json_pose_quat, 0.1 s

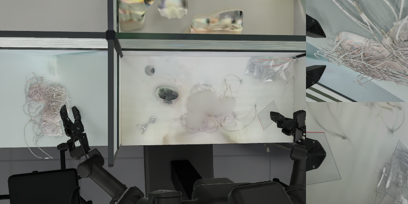R 286 -427 53, 43 16 -89, 35 -94 0, 0. L 333 690 51, 85 34 -39, 16 55 82, 57. Camera 378 314 1162, -2 -6 -100, -1 -100 6
{"right": {"position": [0.286, -0.427, 0.053], "rotation": [0.043, -0.957, -0.170, -0.230], "gripper": 0.000}, "left": {"position": [0.333, 0.690, 0.051], "rotation": [0.407, 0.294, 0.780, 0.372], "gripper": 0.057}}

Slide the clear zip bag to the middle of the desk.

{"right": {"position": [0.285, -0.432, 0.042]}, "left": {"position": [0.326, 0.683, 0.076], "rotation": [0.370, 0.350, 0.774, 0.377], "gripper": 0.067}}
